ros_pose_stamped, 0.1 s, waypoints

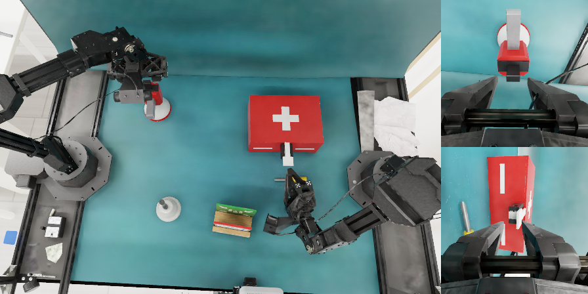R -6 -178 87, 93 27 -25, 26 2 97, 26. L 224 252 196, 12 2 -99, -11 99 1, 40. Camera -254 9 988, 34 2 -94, 5 -100 0
right_pose: {position: {x: -0.0058, y: -0.1781, z: 0.0873}, orientation: {x: 0.491, y: 0.620, z: 0.500, w: 0.353}}
right_gripper: {position: 0.0262}
left_pose: {position: {x: 0.2240, y: 0.2517, z: 0.1959}, orientation: {x: -0.055, y: 0.997, z: 0.008, w: 0.062}}
left_gripper: {position: 0.0396}

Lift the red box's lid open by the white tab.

right_pose: {position: {x: -0.0048, y: -0.1781, z: 0.0905}, orientation: {x: 0.493, y: 0.615, z: 0.504, w: 0.353}}
right_gripper: {position: 0.0275}
left_pose: {position: {x: 0.2246, y: 0.2514, z: 0.1964}, orientation: {x: -0.056, y: 0.996, z: 0.003, w: 0.067}}
left_gripper: {position: 0.0400}
